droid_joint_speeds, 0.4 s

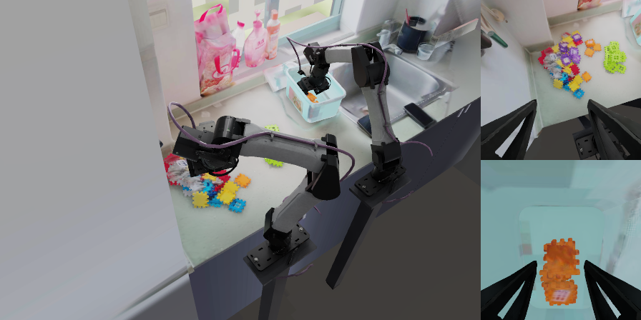R joints -12 131 99 -44 0 0, 481 -331 39, 24 -5 -97, -21 -98 0, 67. L joints 47 68 79 -82 33 59, 219 328 297, 58 -18 -79, -30 -95 0, 72. Camera -376 655 1093, 52 -38 -76, -58 -81 1

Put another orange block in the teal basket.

[0.02, -0.16, 0.58, -0.75, 0.00, 0.00, 0.24, 0.00, 0.00, 0.00, 0.00, 0.00, 0.00, 0.20]
